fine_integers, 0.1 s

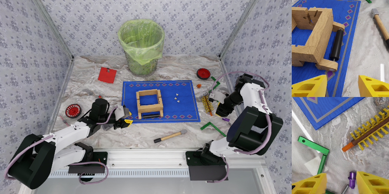R 234 -394 116, 5 15 -99, 86 -52 -3, 35. L 197 89 97, 22 -85 -47, -97 -25 -1, 35. Camera -112 -2 853, 50 0 -87, 0 -100 -1
23410,-39358,11577,-26416,-14865,-1859,3500,19657,8918,9710,17848,-13866,10783,3510

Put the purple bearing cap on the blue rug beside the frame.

21535,-44124,9492,-26889,-15430,-899,3584,19657,8918,9710,17852,-13857,10779,3540
